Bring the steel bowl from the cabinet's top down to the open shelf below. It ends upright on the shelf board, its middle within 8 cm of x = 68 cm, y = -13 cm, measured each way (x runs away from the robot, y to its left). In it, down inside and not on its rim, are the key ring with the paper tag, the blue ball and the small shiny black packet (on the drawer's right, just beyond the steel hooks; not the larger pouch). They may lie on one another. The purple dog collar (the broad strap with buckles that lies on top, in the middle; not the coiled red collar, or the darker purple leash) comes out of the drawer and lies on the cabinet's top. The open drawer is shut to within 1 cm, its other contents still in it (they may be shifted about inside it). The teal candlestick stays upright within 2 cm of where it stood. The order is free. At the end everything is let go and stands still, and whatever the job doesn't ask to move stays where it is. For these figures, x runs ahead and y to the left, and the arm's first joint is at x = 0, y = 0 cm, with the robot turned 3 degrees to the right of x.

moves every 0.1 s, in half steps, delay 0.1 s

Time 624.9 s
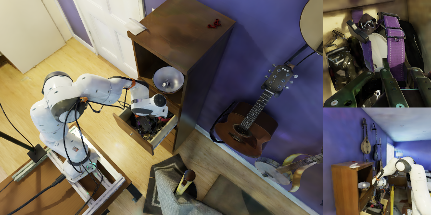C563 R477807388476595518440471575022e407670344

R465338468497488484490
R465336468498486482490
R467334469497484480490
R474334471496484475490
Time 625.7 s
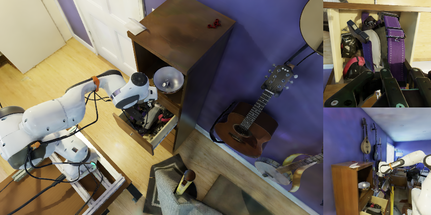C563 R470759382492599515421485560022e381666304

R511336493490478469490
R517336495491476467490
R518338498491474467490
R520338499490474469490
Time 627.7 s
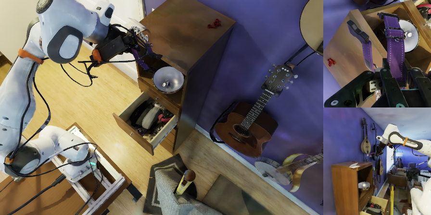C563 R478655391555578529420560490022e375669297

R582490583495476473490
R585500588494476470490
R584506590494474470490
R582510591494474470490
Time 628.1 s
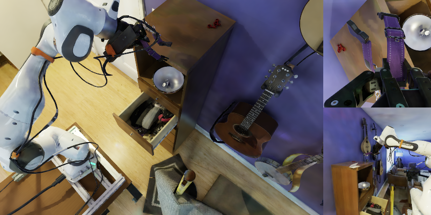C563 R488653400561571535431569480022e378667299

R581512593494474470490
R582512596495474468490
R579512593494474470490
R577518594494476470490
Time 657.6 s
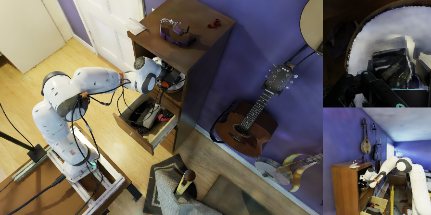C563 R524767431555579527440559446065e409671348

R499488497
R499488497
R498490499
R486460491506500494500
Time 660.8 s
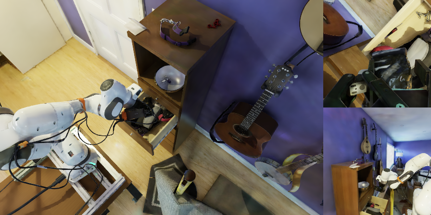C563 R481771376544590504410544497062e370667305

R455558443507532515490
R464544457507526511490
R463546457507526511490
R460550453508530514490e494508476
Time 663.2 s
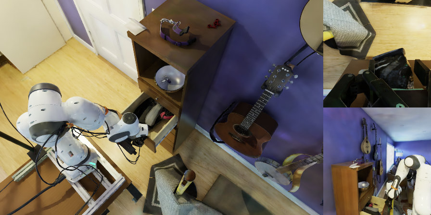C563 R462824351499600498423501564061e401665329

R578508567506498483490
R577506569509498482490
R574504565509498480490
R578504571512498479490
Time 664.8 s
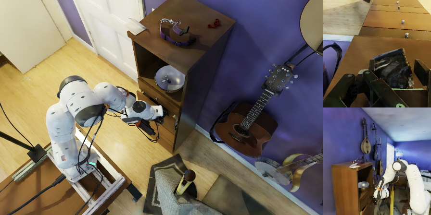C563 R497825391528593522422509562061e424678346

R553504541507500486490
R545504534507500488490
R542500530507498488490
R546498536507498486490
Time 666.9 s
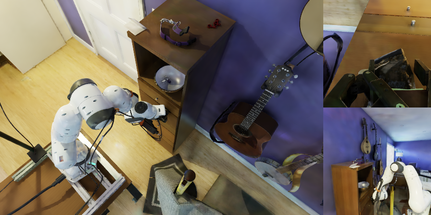C563 R503828396533591526423510563061e432683345

R494492487503498491490
R479488475501500496490
R464464464493498508490
R453438455486498516490
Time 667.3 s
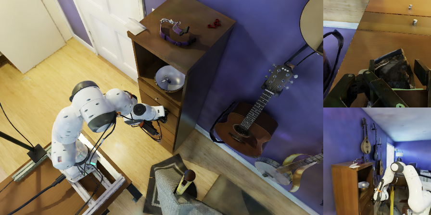C563 R502828395535590527422511562061e432683343

R445404452478490520490
R445376452474482518490
R447360466474472512490
R448358473476462506490
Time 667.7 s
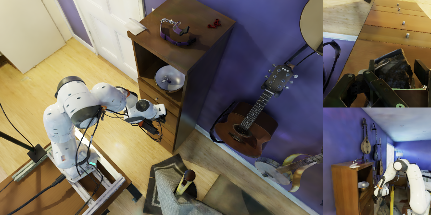C563 R498819390523595520417509555061e419675343

R453368472476458502490
R458378470477456500490
R465386472478454496490
R470388476477450494490
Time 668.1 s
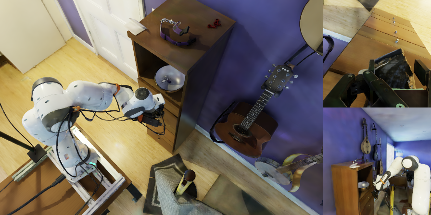C563 R492798388517598513406512531061e400666334

R476390483478450490490
R483392488478450485490
R489396494480450480490
R494402498481450476490
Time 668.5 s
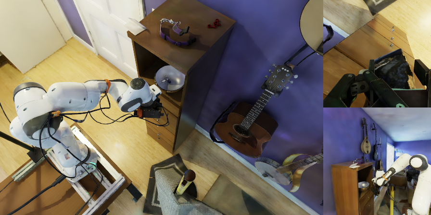C563 R489784387518598508402518507061e390664328

R495406502482452474490
R496410505482452472490
R496410505483452470490
R496412505483452470490
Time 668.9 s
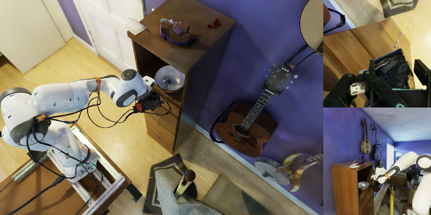C563 R489770389528596506406529481061e381663323

R498414506481454470490
R497418508482454468490
R502430513482458468490
R506442519484460469490
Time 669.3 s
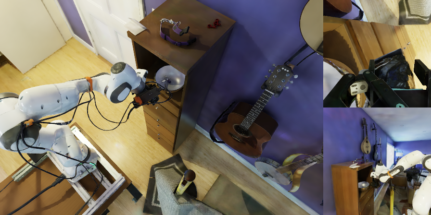C563 R490757391540591506418538457061e374664319

R511458523485466471490
R516472527486470474490
R516482525489476477490
R516488521494482483490
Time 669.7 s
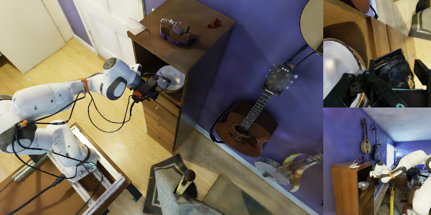C563 R491750395551586505433543440061e371665317

R517492517495486483490
R520492516495488485490
R522494516495488483490
R522494521497488486490
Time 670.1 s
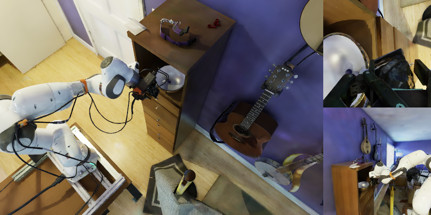C563 R492749396555583506439545435061e371665318

R522496521497488486490
R519498518500492489490
R517500512501496492490
R516500510502498494490
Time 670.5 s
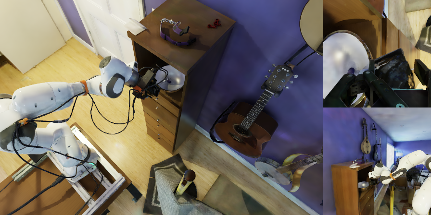C563 R493748398558581506444545430061e371664318

R516500510504498495490
R516500510504498495490
R512502507
R509502505
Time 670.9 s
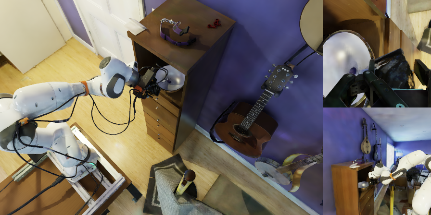C563 R494748399559580507446546430061e371664319

R505500504
hold
hold
hold
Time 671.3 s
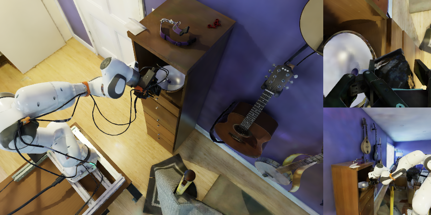C563 R495748399560580508446547430061e372664320

hold
hold
hold
hold
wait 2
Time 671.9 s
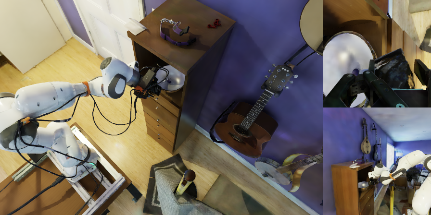C563 R495748399560580508446548431061e372664319

hold
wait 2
R521498518495496490490
R541496540492494482490
R540498542494494483490
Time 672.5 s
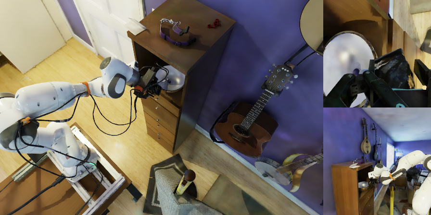C563 R496747400562578507448548429061e373664320

R554502556495494485490
R564504564495494485490
R574502572494492483490
R579504580496494488490
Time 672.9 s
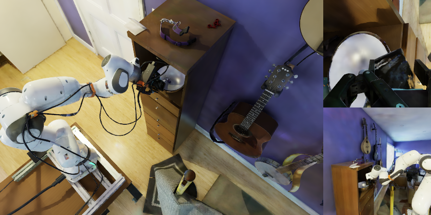C563 R501746407569572507455550426061e379664325

R579508586498496493490
R576508583
R576520577499500502490
R576532572
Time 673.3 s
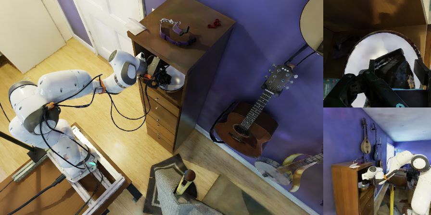C563 R510747418572569508459551424061e390664333

R570546559496502505490
R561556550495504507490
R543544535496504505490
R535542528496504505490
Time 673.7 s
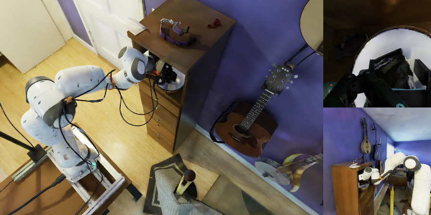C563 R519753425570571507458549424061e401667339

R527536520
R522534516495502502490
R519528513
R515526512
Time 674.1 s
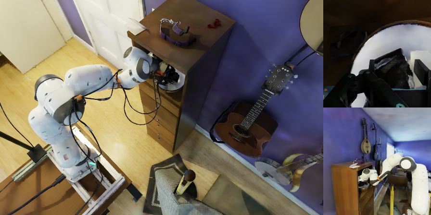C563 R522758428569573506457547423061e407669343

R513522511497502503490
R512520509
R512518509
R512518509
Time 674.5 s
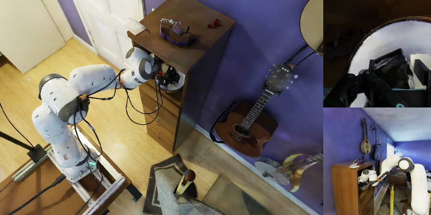C563 R524762429568573505456546423061e410670344

R510520508497504503490
R509514505
R507510505
R505506504
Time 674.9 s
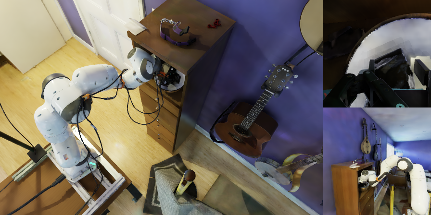C563 R525764429567574504455545423061e411671345

R503502503
hold
hold
hold
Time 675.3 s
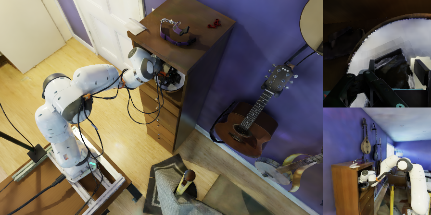C563 R525764430567574504455545423061e412672346

R499504502
hold
hold
hold
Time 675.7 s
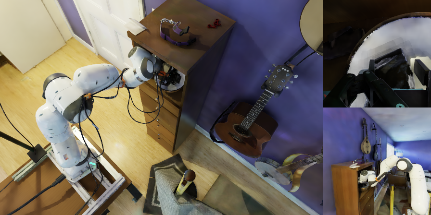C563 R525764430567574503455545423061e412672346

hold
hold
R499500497502500501526
R499500497500498500526
R498500499500498500526
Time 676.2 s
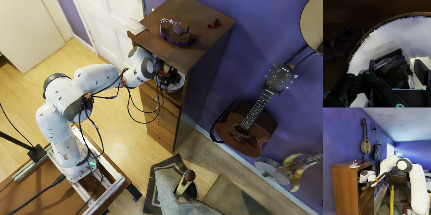C563 R525764430567574503454545423064e413672346

R497500501500498500519
R497500501500498500509
hold
hold
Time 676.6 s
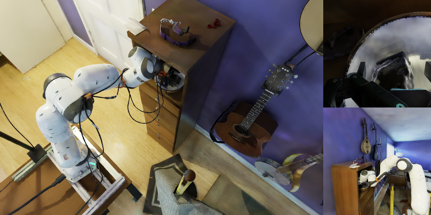C563 R525764430567574503454545423086e413672346

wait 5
R494484494501498496500
R489470490502498494500
R482454481503498491500
R475444474504498489500
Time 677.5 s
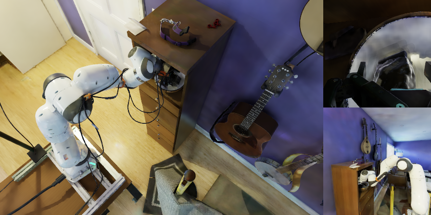C563 R525762431568574505455546423086e411671345

R468432465503498486500
R461424456503500486500
R456424452505500487500
R455424449505502487500
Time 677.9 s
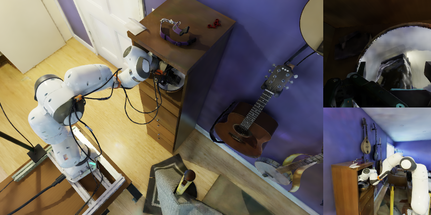C563 R521753428571570507459550423086e404668341

R464448459503502491500
R476468468502502494500
R486488480
R492498486
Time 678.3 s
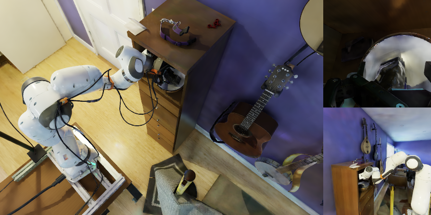C563 R518746424573567508461552424086e397666337

R497502490
R499500491
R498498493
R497496497
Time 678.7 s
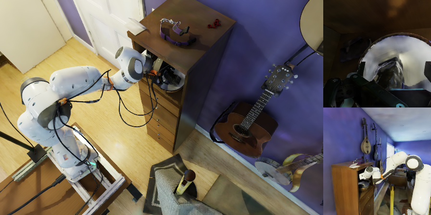C563 R517747423573568508461552424086e396665337

R496494499
R497496501
hold
hold
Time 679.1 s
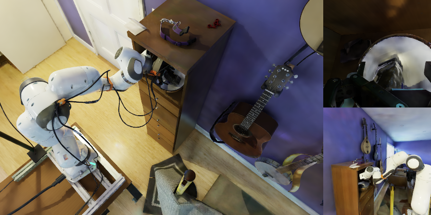C563 R517746422574567508460552425086e396665336

hold
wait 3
R482500481
R461498460501500498500
R440496442
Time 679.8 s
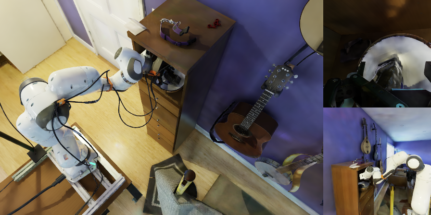C563 R516747421574567508461552424086e393665335

R425490430503500497500
R420488426
R414486426506500500500
R411486429510500502500
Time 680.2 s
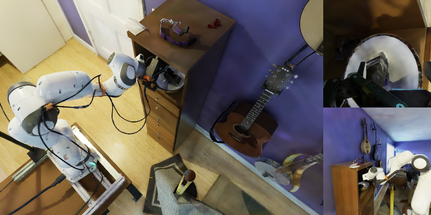C563 R508746414574566509461553425086e385664330

R411486434511500504500
R411486436512502507500
R414486443512502509500
R424488451510500508500
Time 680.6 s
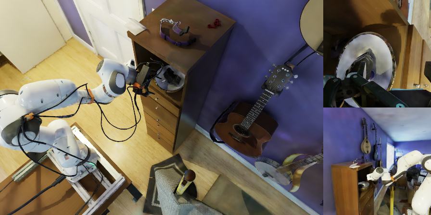C563 R497745405574567511459557428086e373664321

R435488457508498507500
R452492468504498506500
R460494475502496505500
R469494480
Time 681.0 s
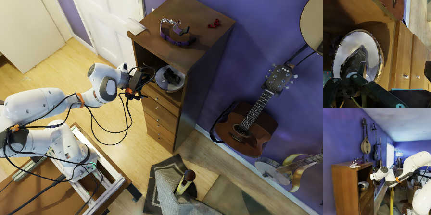C563 R488743399572568514458559431086e364667313

R473496482501498504500
R476494483
R478494484501498504500
R478494484
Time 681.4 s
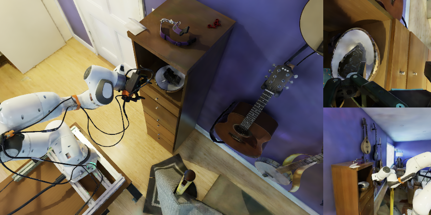C563 R485743397571568516457560432086e360668309

R480494484
R484494486499498504500
R487496489
R493496491
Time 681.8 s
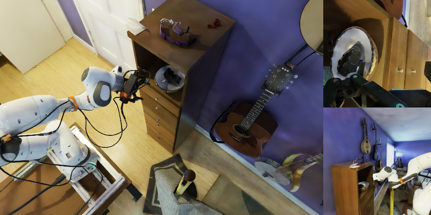C563 R482743396571568517457561433086e358669306

R496496492
R498496493
R498496495
R499496496
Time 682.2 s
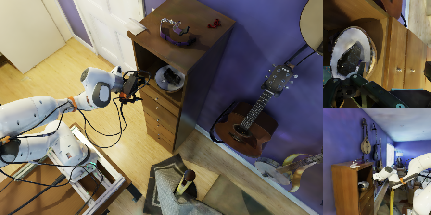C563 R482743395570569517457561433086e357670305

hold
hold
hold
hold
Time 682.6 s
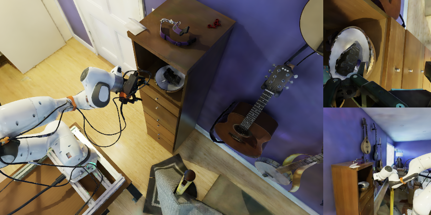C563 R482742395570570516457559432086e357670305

hold
hold
hold
hold
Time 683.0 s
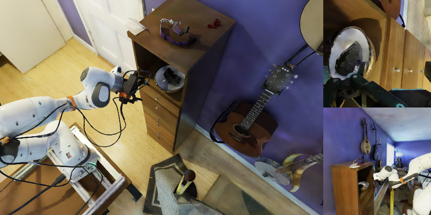C563 R482743394570570516457559432086e357670305

hold
hold
hold
hold
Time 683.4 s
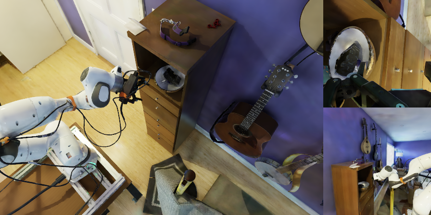C563 R482742395570570516457559432086e357670305

hold
hold
hold
hold
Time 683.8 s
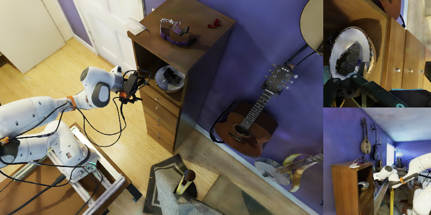C563 R482742395570570517457559432086e357670305

done
